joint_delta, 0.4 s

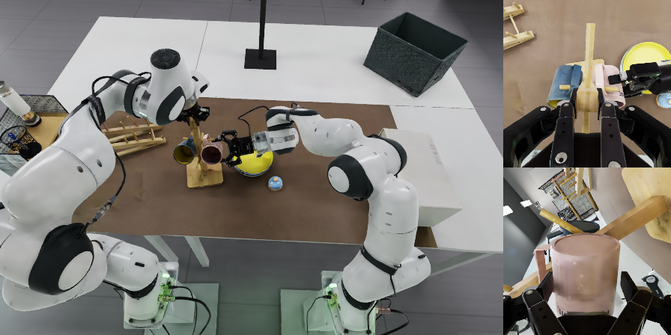R joints 20 31 12 -107 98 109 -16, 462 167 160, -23 97 -5, -52 -17 -84, 87. L joints -16 -24 -9 -127 3 118 -26, 468 224 325, 30 2 -95, 7 -100 0, 26. Camera -183 -1 1040, 55 1 -84, 4 -100 2

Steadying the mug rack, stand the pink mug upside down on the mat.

R501525502529501497502501 L500500500500500500500475
